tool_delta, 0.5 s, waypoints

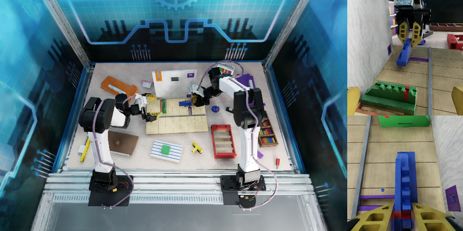R 88 888 573, -72 69 -3, -5 0 100, 13. L -108 860 532, 96 10 25, 25 1 -97, 91. Camera 942, -2 88 48, 100 2 0

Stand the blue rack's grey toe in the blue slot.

R492500508500500502487 L500500500500500500501
